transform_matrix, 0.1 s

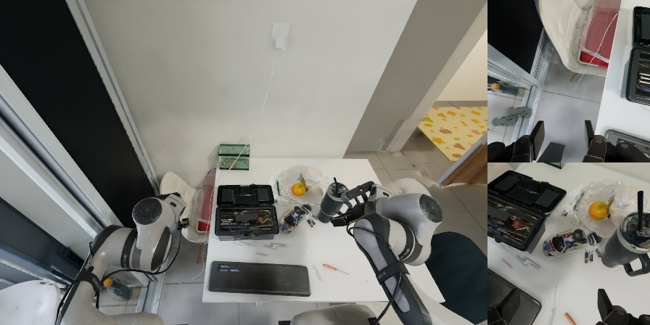R 350 -428 377, 46 21 -87, 41 -91 0, 89. L 337 216 325, 35 7 -94, 21 -98 0, 50. Camera -88 -31 1146, 69 -3 -73, -3 -100 2
right matrix: 0.789 0.412 0.455 0.350 0.356 -0.911 0.209 -0.428 0.501 -0.003 -0.866 0.377; gripper: 0.089
left matrix: 0.913 0.215 0.347 0.337 0.201 -0.977 0.074 0.216 0.354 0.002 -0.935 0.325; gripper: 0.050

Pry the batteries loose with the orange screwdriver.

right matrix: 0.749 0.522 0.408 0.353 0.456 -0.853 0.254 -0.451 0.480 -0.004 -0.877 0.373
left matrix: 0.916 0.270 0.298 0.334 0.260 -0.963 0.073 0.171 0.306 0.011 -0.952 0.316
